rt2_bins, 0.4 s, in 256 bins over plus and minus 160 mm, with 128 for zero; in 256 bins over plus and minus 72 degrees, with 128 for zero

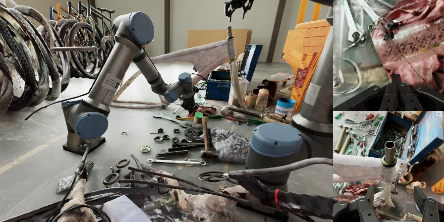R 606 -210 598, 66 5 -75, 33 -92 23, 63. L 571 1 19, 47 -4 -88, -8 -100 0, 0. Camera -500 -259 477, 85 36 -38, 38 -92 0

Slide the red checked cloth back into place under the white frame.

0 128 128 128 128 128 128 71 132 118 127 128 128 128 255
